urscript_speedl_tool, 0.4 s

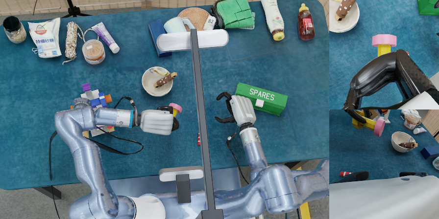R 188 1351 507, -79 56 24, 10 -27 96, 57, tips -9 86 127, -23 132 146, -25 79 89, -39 79 74, -58 82 68. L 19 1346 471, 38 85 37, 89 -22 -40, 23, tips 3 96 120, 24 116 143, 24 77 86, 39 75 74, 56 75 66. Camera 1474, 0 94 35, 100 0 0

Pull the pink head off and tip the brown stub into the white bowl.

speedl(in_tool([0.207, -0.042, 0.143, 0.95, 0.43, 0.29]), a=5) # right
rq_move(95) # right
set_thumb([0.000, 0.000, 0.000]) # right
set_index([0.000, 0.000, 0.000]) # right
set_middle([0.000, 0.000, 0.000]) # right
set_ring([0.000, 0.000, 0.000]) # right
set_little([0.000, 0.000, 0.000]) # right
speedl(in_tool([-0.020, -0.017, -0.008, 0.24, 1.07, 0.95]), a=5) # left
rq_move(255) # left
set_thumb([0.000, 0.000, 0.000]) # left
set_index([0.000, 0.000, 0.000]) # left
set_middle([0.000, 0.000, 0.000]) # left
set_ring([0.000, 0.000, 0.000]) # left
set_little([0.000, 0.000, 0.000]) # left
